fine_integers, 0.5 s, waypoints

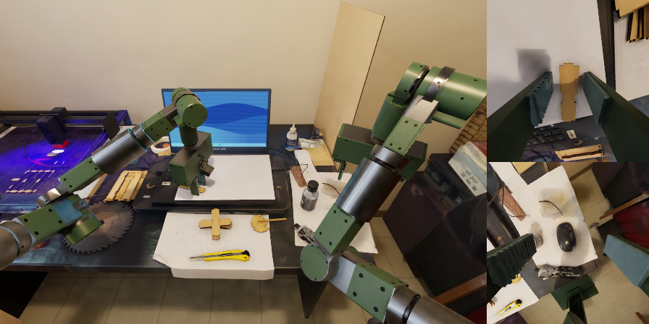R 545 -290 156, 23 -14 -96, -51 -86 0, 86. L 630 135 49, 0 0 -100, -95 32 0, 37. Base. Head 0 40. Camera 137 -1 559, 77 0 -64, -1 -100 0
54513,-29045,15606,29352,-8000,4058,8600,62953,13504,4876,-18347,25475,39,3716,0,0,0,0,6970

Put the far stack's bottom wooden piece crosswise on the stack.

54515,-29048,15598,29363,-8010,4050,8600,62957,13508,4878,-18358,25513,71,1389,-4,-3,-2,0,6961
